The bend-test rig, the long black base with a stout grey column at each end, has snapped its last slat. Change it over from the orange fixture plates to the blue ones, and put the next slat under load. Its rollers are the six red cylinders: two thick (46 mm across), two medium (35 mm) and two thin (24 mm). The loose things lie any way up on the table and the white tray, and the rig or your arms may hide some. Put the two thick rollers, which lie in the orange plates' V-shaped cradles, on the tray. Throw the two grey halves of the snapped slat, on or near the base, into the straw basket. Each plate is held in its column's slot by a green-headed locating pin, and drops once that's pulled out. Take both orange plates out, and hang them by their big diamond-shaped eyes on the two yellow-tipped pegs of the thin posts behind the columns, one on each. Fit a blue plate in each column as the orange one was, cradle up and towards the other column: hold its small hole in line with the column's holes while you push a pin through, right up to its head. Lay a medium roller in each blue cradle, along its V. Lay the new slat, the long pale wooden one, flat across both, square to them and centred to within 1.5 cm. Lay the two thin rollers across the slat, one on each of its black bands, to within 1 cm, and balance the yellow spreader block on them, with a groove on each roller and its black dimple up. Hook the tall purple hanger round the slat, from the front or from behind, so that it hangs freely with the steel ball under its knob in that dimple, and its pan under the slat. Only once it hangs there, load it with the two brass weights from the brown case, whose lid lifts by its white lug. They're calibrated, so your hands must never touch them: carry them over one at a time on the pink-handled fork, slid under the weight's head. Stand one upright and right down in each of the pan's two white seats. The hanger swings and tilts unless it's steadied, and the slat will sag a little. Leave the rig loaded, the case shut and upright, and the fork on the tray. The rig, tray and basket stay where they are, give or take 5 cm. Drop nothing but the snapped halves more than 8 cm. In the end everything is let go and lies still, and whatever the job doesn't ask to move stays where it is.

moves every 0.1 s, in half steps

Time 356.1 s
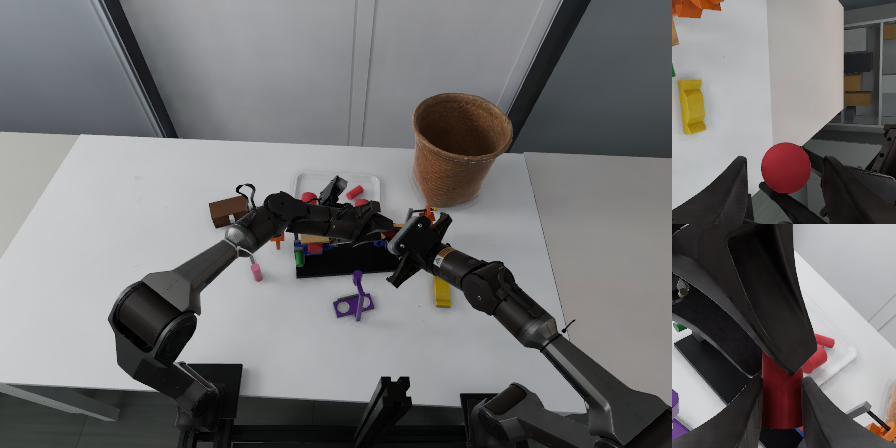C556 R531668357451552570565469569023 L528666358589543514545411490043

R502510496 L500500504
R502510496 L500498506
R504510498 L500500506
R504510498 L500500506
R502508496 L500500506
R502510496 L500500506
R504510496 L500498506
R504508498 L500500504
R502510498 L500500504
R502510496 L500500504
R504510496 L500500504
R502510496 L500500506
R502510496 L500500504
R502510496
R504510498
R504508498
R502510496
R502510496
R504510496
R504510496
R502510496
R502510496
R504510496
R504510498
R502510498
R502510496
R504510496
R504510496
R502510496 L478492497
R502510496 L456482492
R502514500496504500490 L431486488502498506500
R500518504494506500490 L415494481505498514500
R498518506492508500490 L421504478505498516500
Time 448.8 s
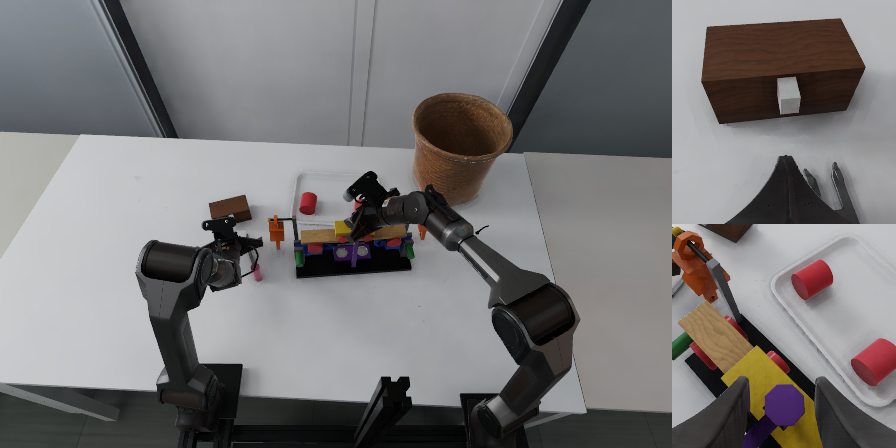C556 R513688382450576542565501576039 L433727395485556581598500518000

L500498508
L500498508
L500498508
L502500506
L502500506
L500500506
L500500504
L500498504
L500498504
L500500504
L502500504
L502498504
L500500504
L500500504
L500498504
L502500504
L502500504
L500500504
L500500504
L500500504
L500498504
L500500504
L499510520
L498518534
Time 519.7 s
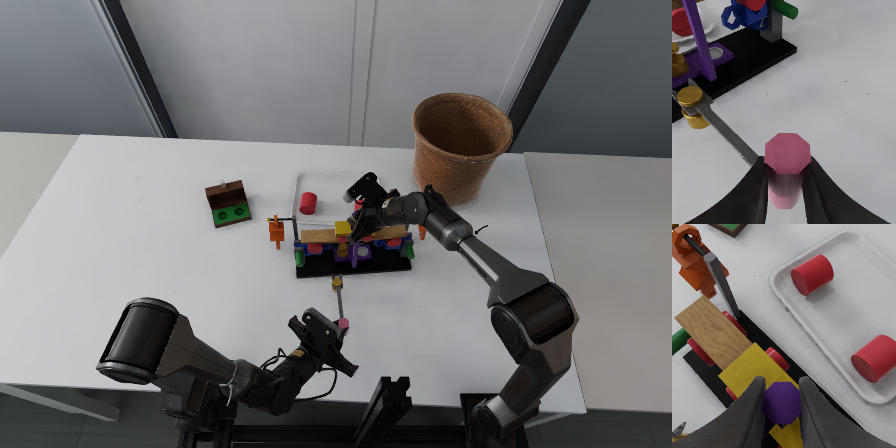C556 R513689382451577541564501576020 L509708324555548568577500436022

L581488510504514504490
L585490515504510504490
L577490516504508506490
L572494526504500506490
L562500535504494506490
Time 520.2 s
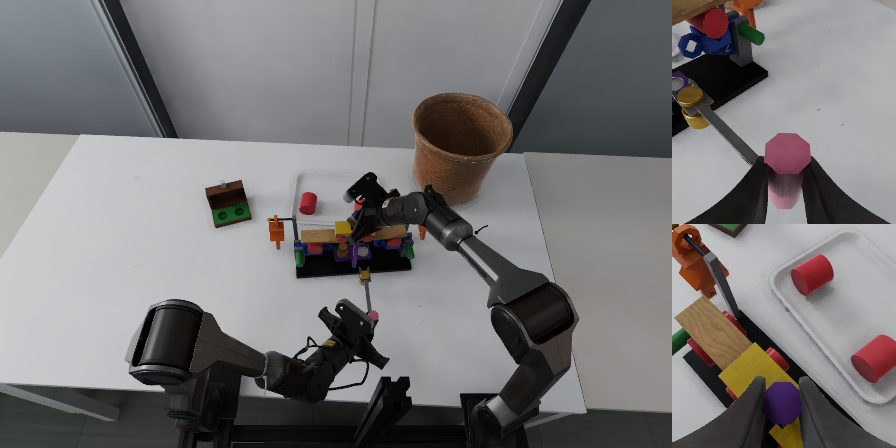C556 R513689382451577541564501576020 L524705328556548567576501435022

L552504537504490504490
L536506536502490504490
L524506535502492504490
L516504531504492504490
L513504525504494504490
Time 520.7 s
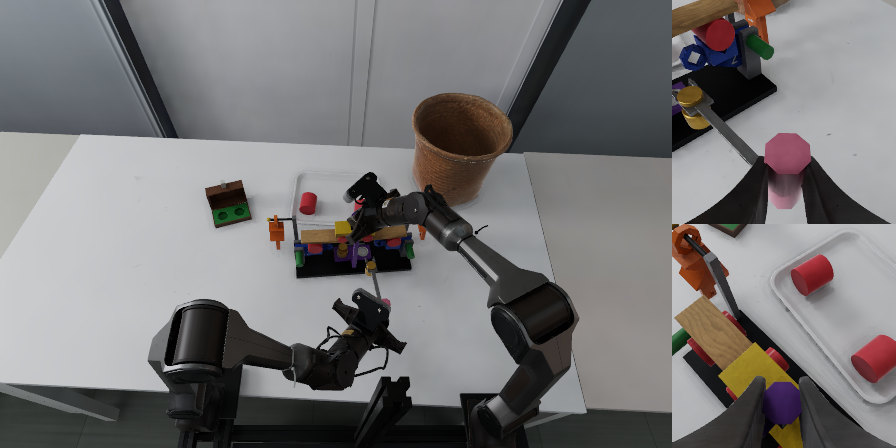C556 R513689382451577541564501576020 L530706334550549572582501442022

L511504517
L507500520
L503500520504500502490
L503500522
L505500520
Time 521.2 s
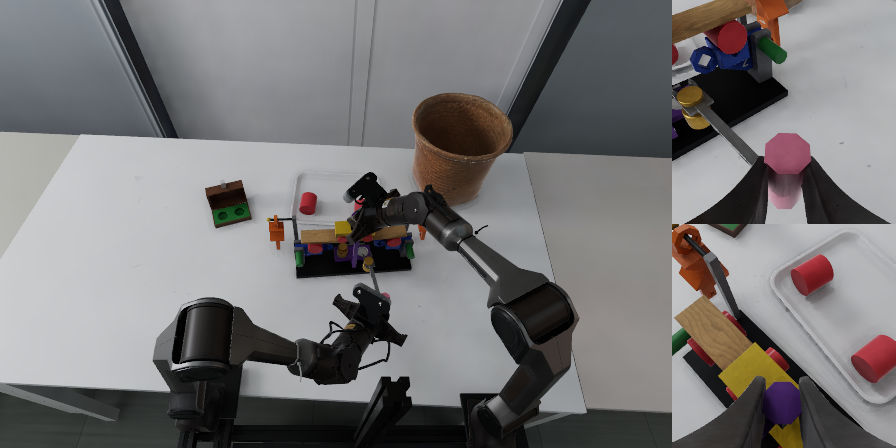C556 R513689382451577541564501576020 L529707338547549573584502445022

L507500514504502502490
L508500508
L510500501
L508500502
L508498502
L508498502
L508500502
L508500502
L506500502
L508498502
L508498502
L508498502
L506500502
L506500502
L506500502
L506498502
L506498502
L506498502
L506498502
L506498502
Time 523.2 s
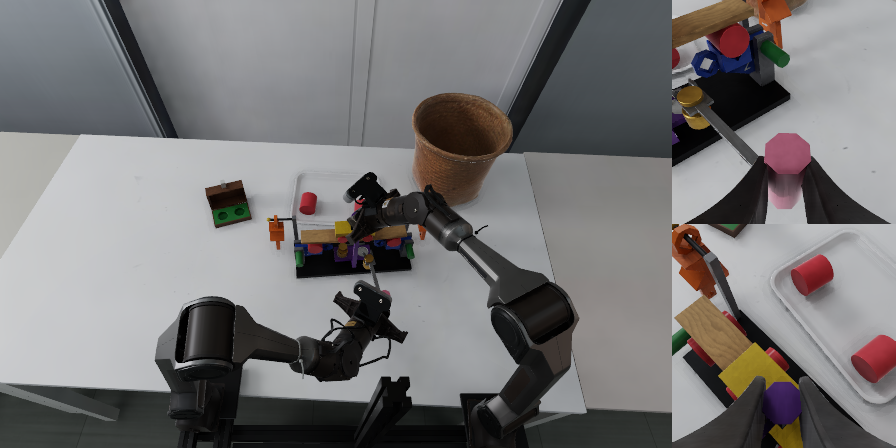C556 R513689382451577541564501576020 L530707340547548574584502445022

L504500500
hold
hold
hold
hold
hold
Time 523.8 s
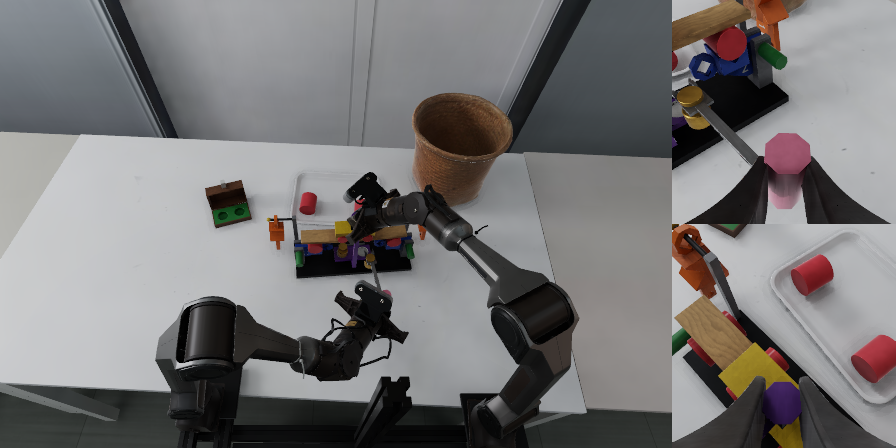C556 R513689382451577541564501576020 L530707340547548574583503445022

hold
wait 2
L497500510
L493502520498502502490
L490504529
L490504531
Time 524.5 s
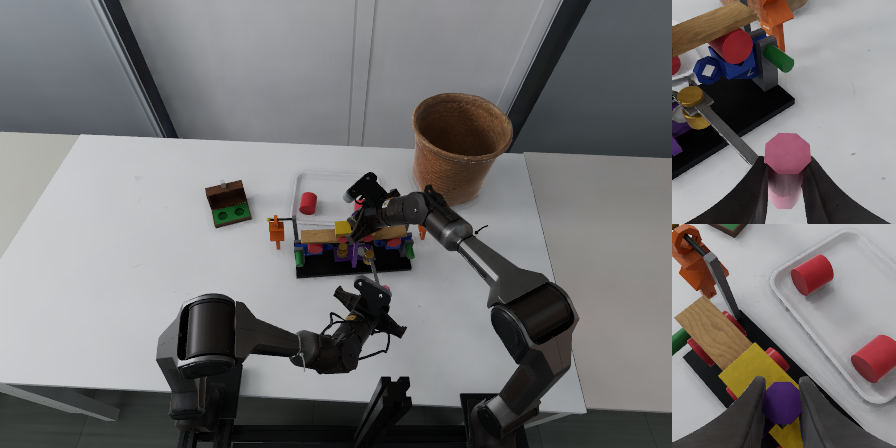C556 R513689382451577541564501576020 L530707343547549573583504444022

L490502529496502500490
L489500527
L491498519
L493496514
L493496514
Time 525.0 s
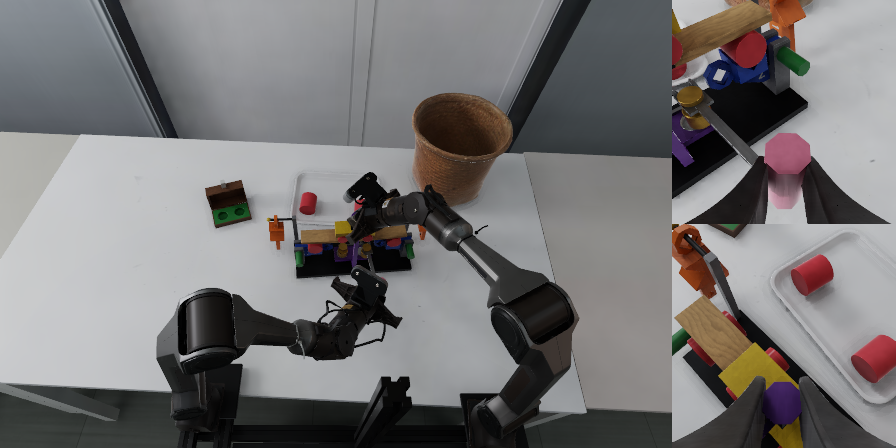C556 R513689382451577541564501576020 L528708348547550573582504443022

L493496514
L495496512496500496490
L495496512
L495496512
L495496512
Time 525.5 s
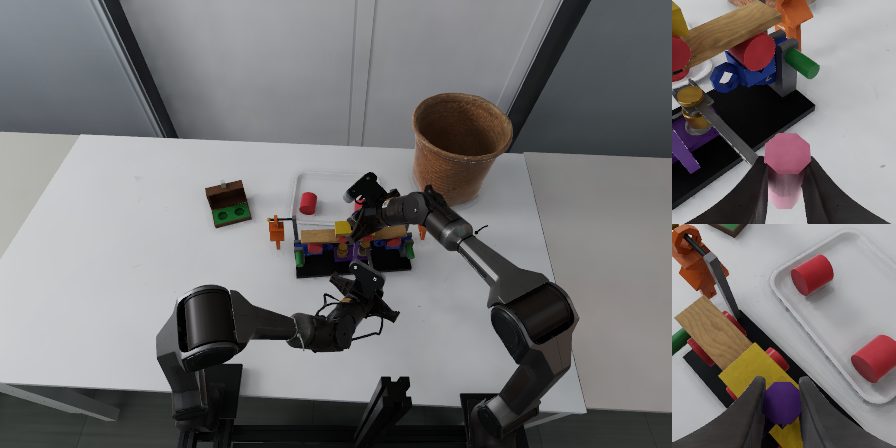C556 R513689382451577541564501576020 L528709351548551572582503443022

L494494508
L496494504
L496496500
L498496498
L498496498
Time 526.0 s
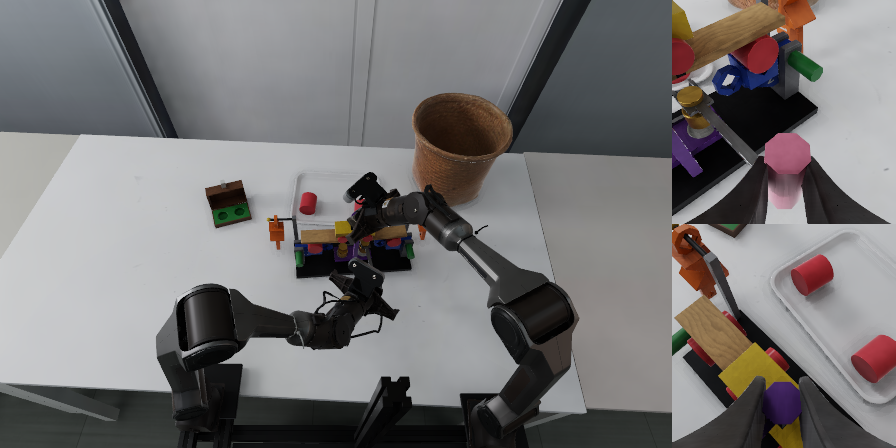C556 R513689382451577541564501576020 L527709352548550572582503443022

L498496498
L498494498
L496496498
L498496500
L498496500
L498496500
L498496500
L498496500
L498496500
L498496500
L498496500
L498496500
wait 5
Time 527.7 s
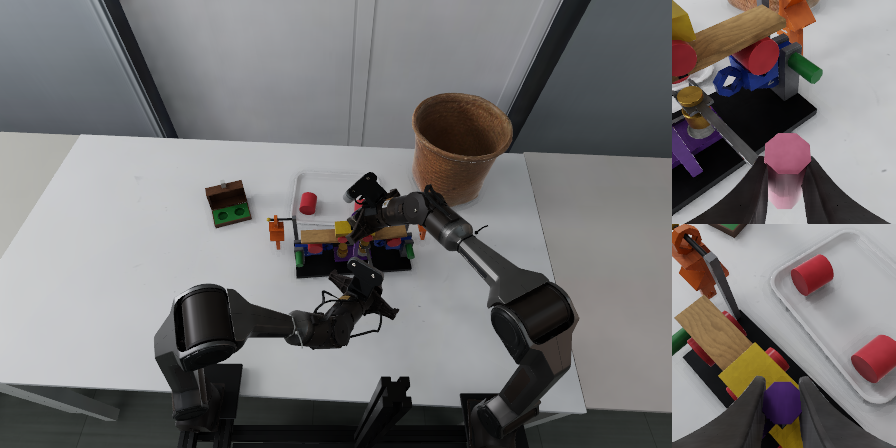C556 R513689382451577541564501576020 L527708352548550572582502443022

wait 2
L498506498
L498512498498498498490
L498510500
L500506500
L500506500
L500506502
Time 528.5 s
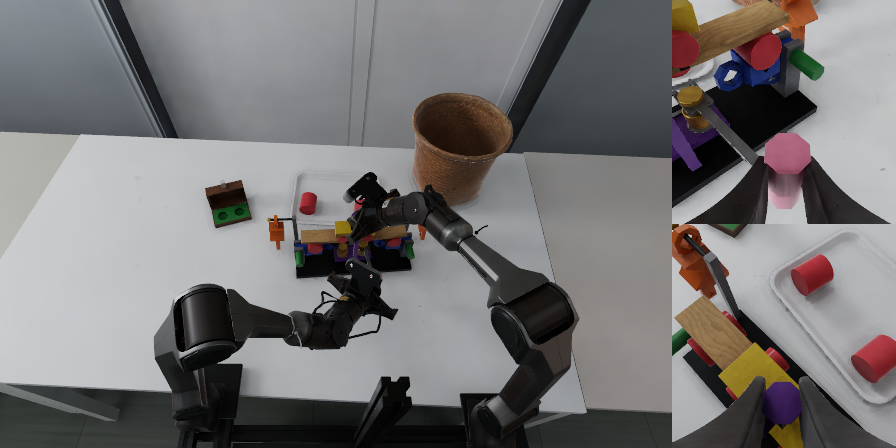C556 R513689382451577541564501576020 L527709352549551571583499444022

L502504502
L502504502
L502504502
L500504502
L502504502
L502504502
L500504502
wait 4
L500506502
L500506502
L500508502
L500508502
